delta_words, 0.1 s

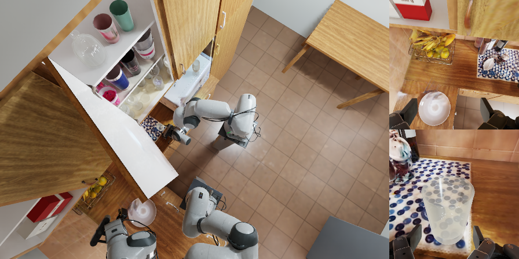R -308 1750 328, -74 53 42, 49 -1 87, 76. L -404 1005 -276, -45 87 22, 47 1 88, 89. Camera 1785, 0 98 18, 100 0 0

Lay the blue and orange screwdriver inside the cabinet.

R right 21 up 24 near 13 tipaway 0 close 1
